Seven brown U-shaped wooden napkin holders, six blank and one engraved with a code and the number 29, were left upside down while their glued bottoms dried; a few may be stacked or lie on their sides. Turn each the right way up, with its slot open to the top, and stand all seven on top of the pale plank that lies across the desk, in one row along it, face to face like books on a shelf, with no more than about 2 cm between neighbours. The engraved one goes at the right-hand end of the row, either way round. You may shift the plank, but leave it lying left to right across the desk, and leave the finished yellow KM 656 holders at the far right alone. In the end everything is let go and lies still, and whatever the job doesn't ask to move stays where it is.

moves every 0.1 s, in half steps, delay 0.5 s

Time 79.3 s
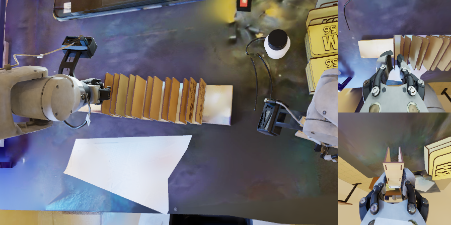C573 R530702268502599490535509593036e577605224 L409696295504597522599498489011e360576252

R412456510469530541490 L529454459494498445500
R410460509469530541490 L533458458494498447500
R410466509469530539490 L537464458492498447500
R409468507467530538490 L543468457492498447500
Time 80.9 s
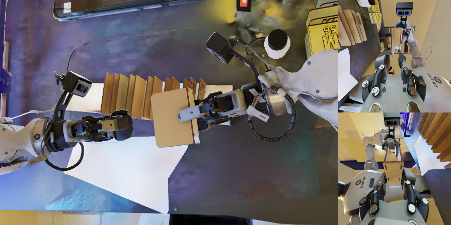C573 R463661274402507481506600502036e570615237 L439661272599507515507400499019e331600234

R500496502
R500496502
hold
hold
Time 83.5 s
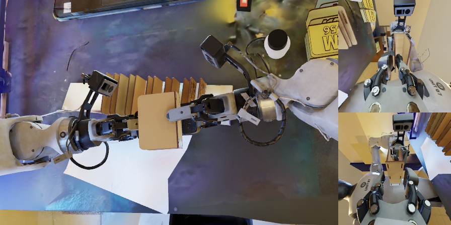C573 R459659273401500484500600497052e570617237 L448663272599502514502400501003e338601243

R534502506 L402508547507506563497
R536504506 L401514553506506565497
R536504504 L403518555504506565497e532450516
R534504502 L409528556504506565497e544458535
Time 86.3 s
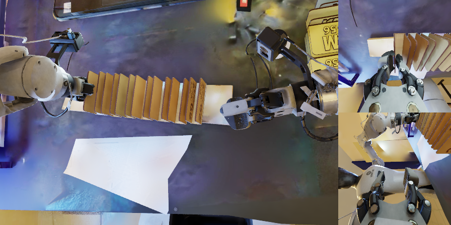C573 R483659275401500485500600497052e576617227 L397701297500600509599501489003e361577253

L502502496
hold
L500482498
L500462500
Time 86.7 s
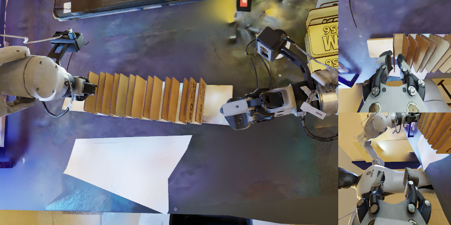C573 R483659275401500485500600497052e576617227 L397701298500600509599501489013e361578254

L490430501
L482410500
L466412498502500500540
L456422495502500500540
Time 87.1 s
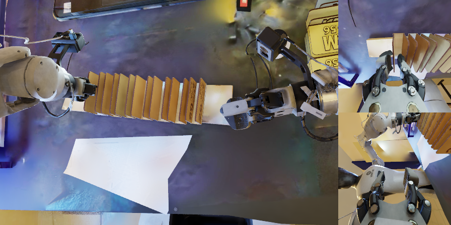C573 R483659275401500485500600497052e576617227 L397701297500600508599501489013e361577253

L461444493502500500533e463476455
L472458499502500500514e470486466
L488480497500498498505
L498492502
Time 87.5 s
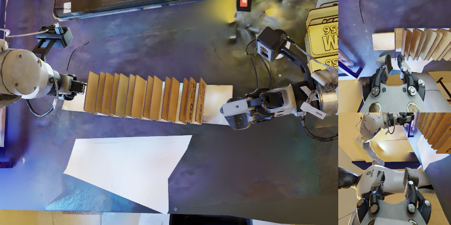C573 R483659275401500485500600497052e576617227 L395687296500600507599501489020e358569247

hold
hold
hold
hold
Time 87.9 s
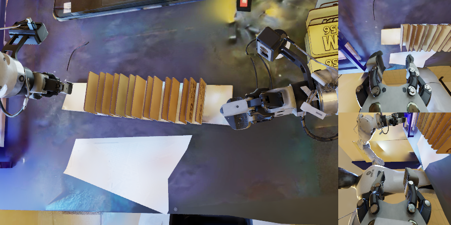C573 R483659275401500485500600497052e576617227 L389677295500600508599501489059e352564240

hold
hold
hold
hold
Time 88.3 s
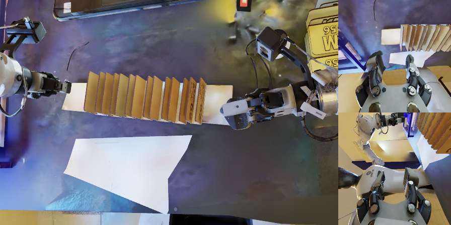C573 R483659275401500485500600497052e576617227 L389676295501600508599500489059e352564239

hold
hold
hold
hold
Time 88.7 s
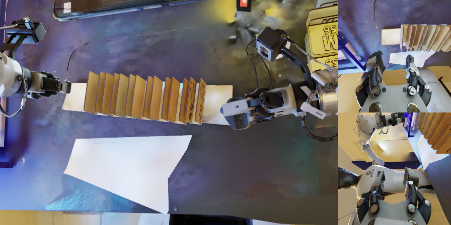C573 R483659275401500485500600497052e576617227 L389676295501600508599500489059e352564239

hold
hold
hold
hold
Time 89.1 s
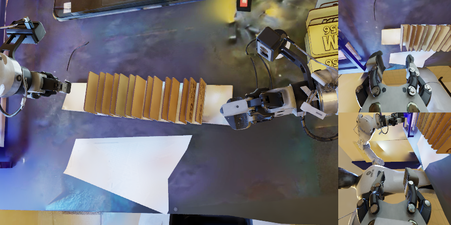C573 R483659275401500485500600497052e576617227 L389676295501600508599500489059e352564239

done
